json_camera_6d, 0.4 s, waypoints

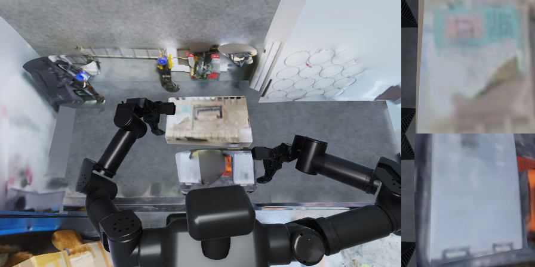R 235 165 1171, -42 40 81, -5 -90 43, 103. L -171 -53 1247, 30 24 92, -5 97 -24, 103. Camera 1183, 0 -33 -95
{"right": {"position": [0.235, 0.165, 1.171], "rotation": [-0.904, -0.142, -0.403, -0.048, -0.904, 0.425], "gripper": 0.103}, "left": {"position": [-0.171, -0.053, 1.247], "rotation": [0.954, -0.024, -0.300, -0.050, 0.970, -0.238], "gripper": 0.103}}

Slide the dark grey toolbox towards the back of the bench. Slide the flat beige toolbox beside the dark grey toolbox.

{"right": {"position": [0.193, 0.169, 1.166], "rotation": [-0.894, -0.145, -0.424, -0.063, -0.896, 0.441], "gripper": 0.103}, "left": {"position": [-0.129, -0.048, 1.244], "rotation": [0.943, -0.020, -0.333, -0.068, 0.966, -0.250], "gripper": 0.103}}
